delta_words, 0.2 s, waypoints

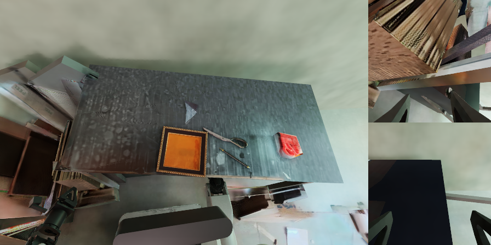R 236 961 297, -10 38 92, 99 -1 11, 89. L -362 872 66, 6 53 84, 63 -68 38, 46. Camera 726, 11 90 43, 99 -12 0

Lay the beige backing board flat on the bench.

L left 30 cw 1 tipleft 2 open 1
